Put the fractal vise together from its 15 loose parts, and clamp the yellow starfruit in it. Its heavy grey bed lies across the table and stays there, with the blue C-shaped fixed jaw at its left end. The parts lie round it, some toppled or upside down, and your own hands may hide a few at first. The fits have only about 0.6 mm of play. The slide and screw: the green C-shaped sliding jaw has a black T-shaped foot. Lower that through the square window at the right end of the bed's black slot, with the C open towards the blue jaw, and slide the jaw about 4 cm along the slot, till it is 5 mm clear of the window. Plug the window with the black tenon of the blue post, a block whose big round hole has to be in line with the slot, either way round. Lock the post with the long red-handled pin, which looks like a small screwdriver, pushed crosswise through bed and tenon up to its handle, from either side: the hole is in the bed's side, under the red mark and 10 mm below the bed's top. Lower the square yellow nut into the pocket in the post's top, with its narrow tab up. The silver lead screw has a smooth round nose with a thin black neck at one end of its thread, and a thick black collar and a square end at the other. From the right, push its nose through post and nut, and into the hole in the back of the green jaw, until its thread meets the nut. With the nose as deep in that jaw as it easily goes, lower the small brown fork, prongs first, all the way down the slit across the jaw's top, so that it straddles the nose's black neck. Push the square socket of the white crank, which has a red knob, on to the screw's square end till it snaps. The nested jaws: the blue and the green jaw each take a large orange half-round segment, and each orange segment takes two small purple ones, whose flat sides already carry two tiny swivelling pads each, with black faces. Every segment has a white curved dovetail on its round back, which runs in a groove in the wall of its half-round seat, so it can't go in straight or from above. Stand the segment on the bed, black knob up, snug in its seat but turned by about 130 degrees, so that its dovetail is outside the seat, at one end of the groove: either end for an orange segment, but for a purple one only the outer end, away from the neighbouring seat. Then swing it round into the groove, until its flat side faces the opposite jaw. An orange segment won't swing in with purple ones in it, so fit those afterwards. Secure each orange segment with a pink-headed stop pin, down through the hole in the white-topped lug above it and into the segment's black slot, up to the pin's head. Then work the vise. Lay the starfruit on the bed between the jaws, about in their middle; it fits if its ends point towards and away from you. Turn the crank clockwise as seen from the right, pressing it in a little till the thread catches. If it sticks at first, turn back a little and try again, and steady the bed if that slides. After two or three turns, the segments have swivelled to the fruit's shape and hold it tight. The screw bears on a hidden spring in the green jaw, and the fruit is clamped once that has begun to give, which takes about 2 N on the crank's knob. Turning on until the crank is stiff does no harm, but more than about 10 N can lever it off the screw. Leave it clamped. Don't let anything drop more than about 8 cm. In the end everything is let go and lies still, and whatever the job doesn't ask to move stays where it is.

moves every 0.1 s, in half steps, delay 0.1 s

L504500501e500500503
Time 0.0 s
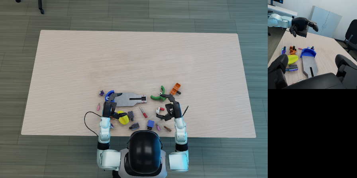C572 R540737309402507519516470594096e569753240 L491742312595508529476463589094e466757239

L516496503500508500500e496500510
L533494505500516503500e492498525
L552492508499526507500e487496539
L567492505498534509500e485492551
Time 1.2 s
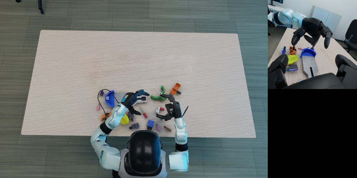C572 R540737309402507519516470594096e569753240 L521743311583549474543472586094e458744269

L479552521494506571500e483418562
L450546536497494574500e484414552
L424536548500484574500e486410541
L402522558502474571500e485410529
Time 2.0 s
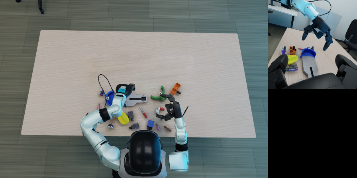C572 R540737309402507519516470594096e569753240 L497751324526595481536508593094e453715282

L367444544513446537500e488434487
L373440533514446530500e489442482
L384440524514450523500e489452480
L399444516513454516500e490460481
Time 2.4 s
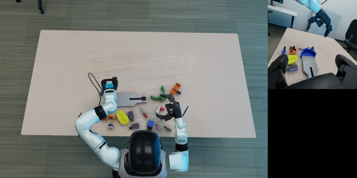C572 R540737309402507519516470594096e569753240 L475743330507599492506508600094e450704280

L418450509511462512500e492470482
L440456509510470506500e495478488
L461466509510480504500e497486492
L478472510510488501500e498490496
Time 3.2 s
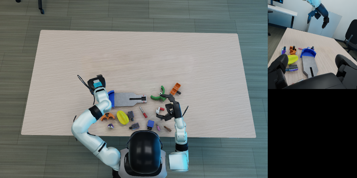C572 R540737309402507519516470594096e569753240 L460738329499600495484505599094e449698276

L497476513510496498500
L498480511510498498500
L499486507506498500500
L499492504
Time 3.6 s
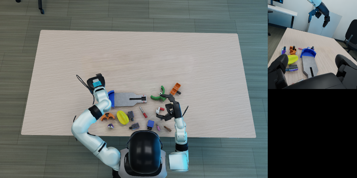C572 R540737309402507519516470594096e569753240 L460735330500600498483502599094e449698276

L500496503
hold
hold
hold
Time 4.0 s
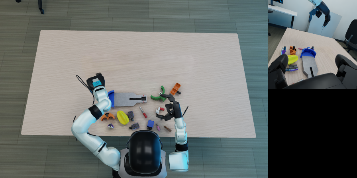C572 R540737309402507519516470594096e569753240 L460735331500600499482501598094e449698276

R499512502501498490460
R497522503500496479460
R496554507501492450460
R492576509502486428460
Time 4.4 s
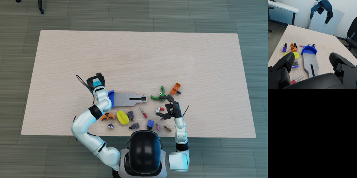C572 R540740310403519517511468594061e572752242 L460735331500600499482501598094e449698276

R491596511502482409460
R490602512501480403471
R491608513503480399484
R493610515503482399493
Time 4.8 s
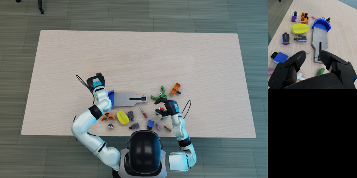C572 R537755311422562507484468593025e578748247 L460735331500600499482501598094e449698276

R497612513503484399500
R500612513503484399500
R502606513503486408500
R504600511504488419500
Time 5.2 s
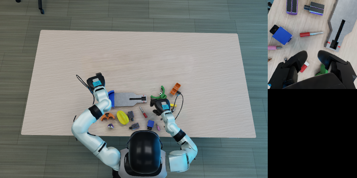C572 R534776313475597501455488588022e577747257 L460735331500600499482501598094e449698276

R508582509505494446500
R511564509503498466500
R512540510506500484500
R508520512507500492500
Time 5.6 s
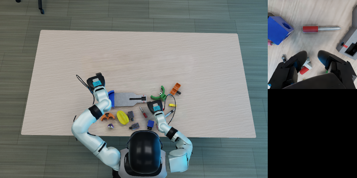C572 R534789313499600499449500586022e572748261 L460735331500600499482501598094e449698276

R505504512505500497500
R502498510
R502496510
R502494510
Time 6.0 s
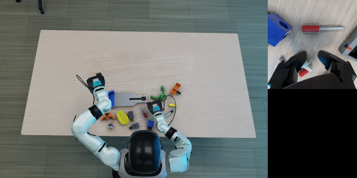C572 R535791313500600500449500586022e571748261 L460735331500600499482501598094e449698276

R502492510
R502492510
R503494508
R502496504
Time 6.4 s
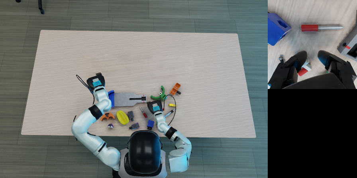C572 R535790314500600501449499586022e571748261 L460735331500600499482501598094e449698276

hold
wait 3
R500504500
R500510500
R500514500
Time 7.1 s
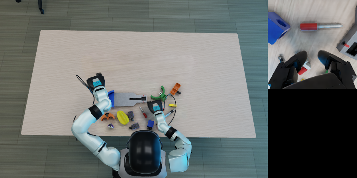C572 R535790314500600502449499586022e571748261 L460735331500600499482501598094e449698276

R500518500
R501518498
R500518497
R500518497
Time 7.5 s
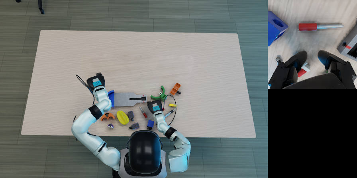C572 R535793315501600503449498586022e570749261 L460735331500600499482501598094e449698276

R498520496
R500520497
R500518497
R501518496
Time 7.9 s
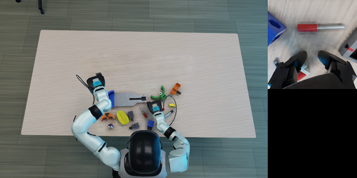C572 R535795315501600503449498586022e569749261 L460735331500600499482501598094e449698276

R498518496
R498514496
R500500500500500500500
R500500500
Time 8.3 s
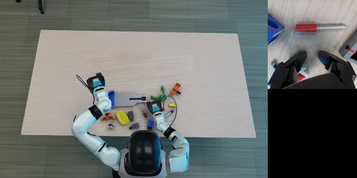C572 R535796315501600504449497586022e568749261 L460735331500600499482501598094e449698276

R500502497
hold
hold
R500504497
R500508497
R500510497
R500500500
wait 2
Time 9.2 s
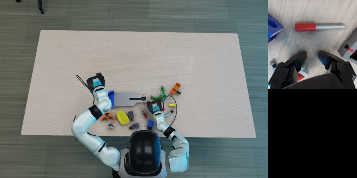C572 R535796315501600503449498586022e568749262 L460735331500600499482501598094e449698276

hold
hold
R500494500
R500488500
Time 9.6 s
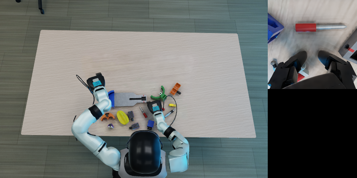C572 R535796315501600503449498586022e568749262 L460735331500600499482501598094e449698276

R500470503503504503532
R502454504502506504532
R515436516505528515525
R529428525505546525517
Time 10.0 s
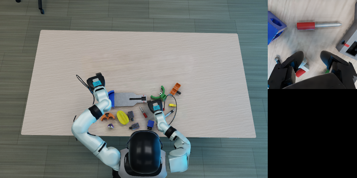C572 R535790316499600503452497588037e570748262 L460735331500600499482501598094e449698276

R544428538507570541512
R554430547508586549509
R560446549505594555508
R566454549505598555507
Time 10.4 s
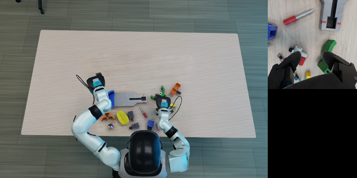C572 R542778322477597511494487599045e568749261 L460735331500600499482501598094e449698276

R570472550505598552506
R572486549504598551505
R561516539500582543505
R548538531501566535505
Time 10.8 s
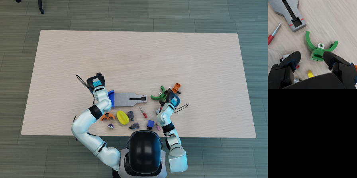C572 R553773332458583537558493581046e558750264 L460735331500600499482501598094e449698276

R530544518500538518505
R514536512501518508505
R500520506500504500505
R495508503501500498505
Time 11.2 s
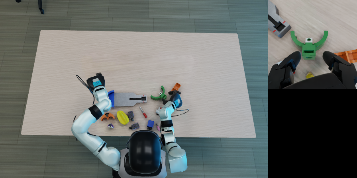C572 R558779334459580544572500569046e553749266 L460735331500600499482501598094e449698276

R493500502501498498505
R492498503501496498505
R492498503501496498505
R492498503501496498505
R493498502501496498505
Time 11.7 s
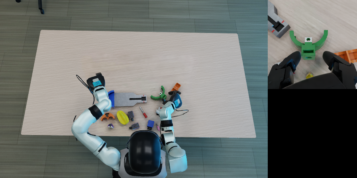C572 R558780334459580544573500569046e552749267 L460735331500600499482501598094e449698276

R496498502501498498505
R497498500501498498505
R499500502500500500505
R500500500500500500505
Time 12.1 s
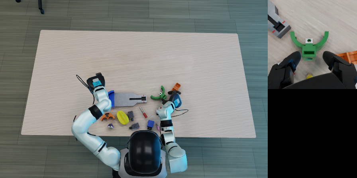C572 R557780335459580544572499570046e552749267 L460735331500600499482501598094e449698276

R500500500500500500505
R501500498500500500505
R501500498500500500505
R498504499500500500505
R498508499498500499505
R496516499498500499505
R493524499497500500505
R492526501499500502505
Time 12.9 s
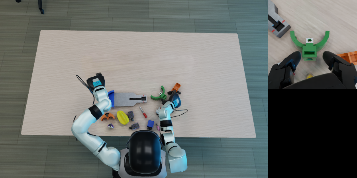C572 R556781335459580544572499570046e552749267 L460735331500600499482501598094e449698276

R493526505499500502505
R493520505500500500505
R495514503500500500505
R497508500500500500505
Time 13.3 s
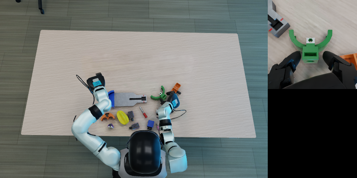C572 R555785335459580543572499570046e551749267 L460735331500600499482501598094e449698276

R499502502502500501505
R499500502502500501460
R499500502500500500460
R499500502499500502463
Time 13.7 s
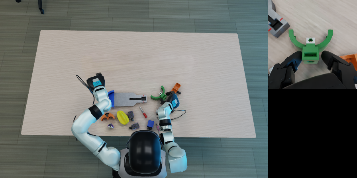C572 R555786335459580544572499570031e551749267 L460735331500600499482501598094e449698276

R500502500499500502471
R500500500500500500471
R500500500500500500471
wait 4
R500496500
R500492500
R497480500
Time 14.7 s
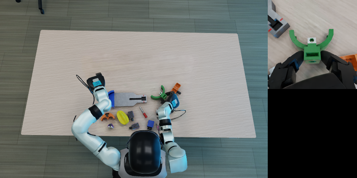C572 R555786335458580543572500569031e551749267 L460735331500600499482501598094e449698276

R494468500503496500490
R483452501504484501490
R472444499506474502490
R448444500509456508490
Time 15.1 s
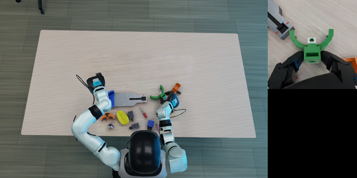C572 R553781335454579541568502573031e552749267 L460735331500600499482501598094e449698276

R425452498509442513490
R408464497511428518490
R396474495511422520490
R400492493511424520490
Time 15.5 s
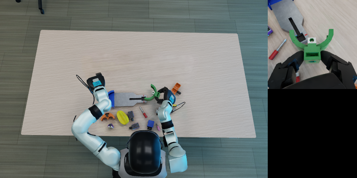C572 R538774334434572522533502594031e556749267 L460735331500600499482501598094e449698276

R406504493509428521490
R432518496507448517490
R457528497504466511490
R480526499503486505490
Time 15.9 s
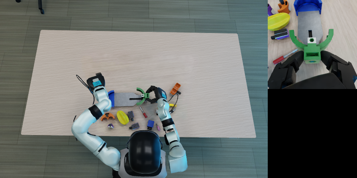C572 R526777333425566499499501600031e557748269 L460735331500600499482501598094e449698276

R490514502503494505490
R496502505
R498494506
R499490507
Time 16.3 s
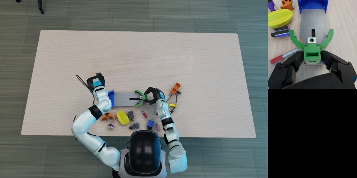C572 R525781332424565496496501600031e557747270 L460735331500600499482501598094e449698276

R499488507
R499490507
R499488507
R499490507
R499494504
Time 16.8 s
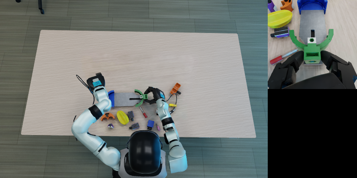C572 R525780333424564497496500600031e557747270 L460735331500600499482501598094e449698276

R499496502
hold
hold
hold
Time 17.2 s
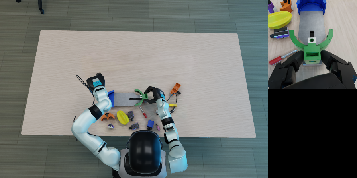C572 R525779333423564498496499600031e557747270 L460735331500600499482501598094e449698276

hold
R500504497500502500490
R500508497500504500490
R500508497
R500508500
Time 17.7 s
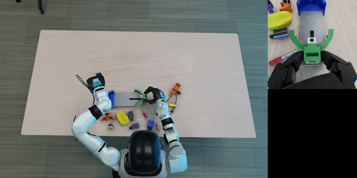C572 R524780333423564499497499600031e557747269 L460735331500600499482501598094e449698276

R503510500
R501510498
R502506501
R502506501
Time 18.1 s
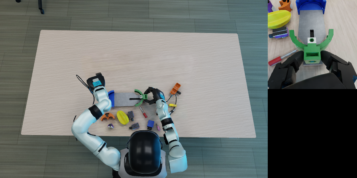C572 R525781333423564499498499600031e557747269 L460735331500600499482501598094e449698276

R500508500
R500506500
R500508500
R500508500
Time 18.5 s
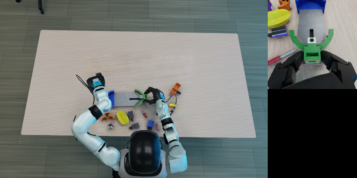C572 R525782333423564500498499600031e556747270 L460735331500600499482501598094e449698276

R500510500
R498512499
R498510499
R498510499
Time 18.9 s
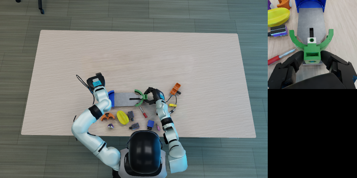C572 R525783333423564500498499600031e556747270 L460735331500600499482501598094e449698276

R498510499
R500508500
R501506498
R501506498
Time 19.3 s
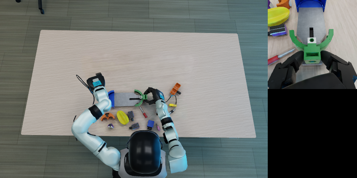C572 R524784333423564499498498600031e556747270 L460735331500600499482501598094e449698276

R501506498
R503506497
R503506497
R501506498
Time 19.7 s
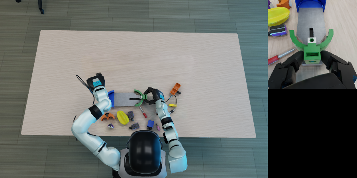C572 R524784333423564499498498600031e556746271 L460735331500600499482501598094e449698276

R501506498
R500500500500500500490
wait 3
R500500500500500500518
R500500500500500500518
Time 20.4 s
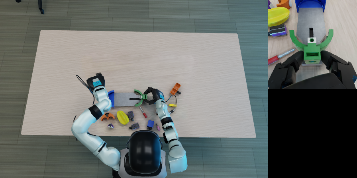C572 R524784333423564499498498600031e556746271 L460735331500600499482501598094e449698276

R500500500500500500516
R500500500500500500511
R502494501500500500509
R503490500500500500507
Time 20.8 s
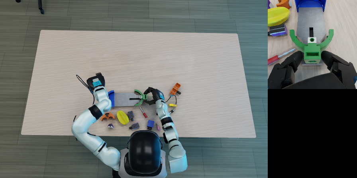C572 R524784333423564500498499600039e556747270 L460735331500600499482501598094e449698276

R508476499500498500506
R514464502500498500506
R519454503501504498506
R520450501500510497505
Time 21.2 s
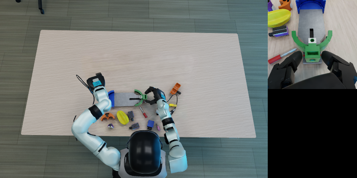C572 R526780333423563499498499600040e557747269 L460735331500600499482501598094e449698276

R524470502498526490505
R529494506497540485505
R527526505497540485460
R520542504499532486460
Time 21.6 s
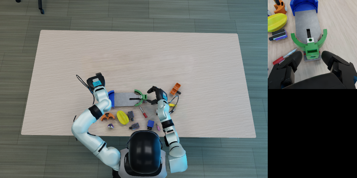C572 R529777333427567512517501599032e557749267 L460735331500600499482501598094e449698276

R517550504499520489469
R511552502499510492487
R507548501
R502542501
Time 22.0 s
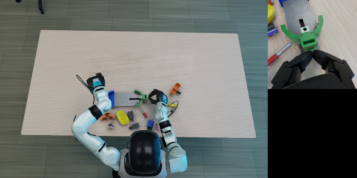C572 R532785333432571518525500597000e554749266 L460735331500600499482501598094e449698276

R499530502
R497522500
R497510500
R499504502
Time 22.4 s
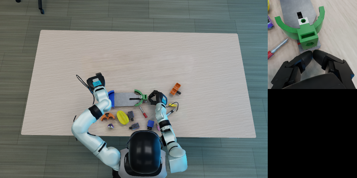C572 R532790333432571518525500597000e554749267 L460735331500600499482501598094e449698276

hold
hold
R497498503
R497498503
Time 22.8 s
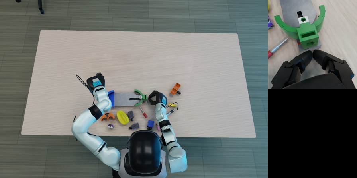C572 R532791333432571518525500597000e553749267 L460735331500600499482501598094e449698276

hold
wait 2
R496498499
R493498499
R487498500
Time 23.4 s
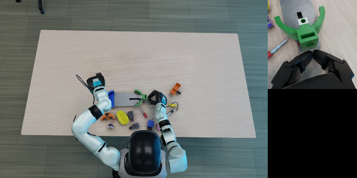C572 R531790333432571518525500597000e553749268 L460735331500600499482501598094e449698276

R486500498
R490500499
R490502499
R486502498
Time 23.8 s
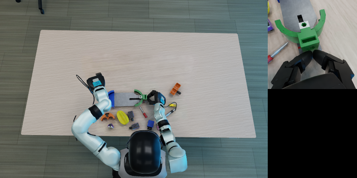C572 R529790334432571519526500597000e552748268 L460735331500600499482501598094e449698276

R491502498
R489502498
R486500498
R491502498
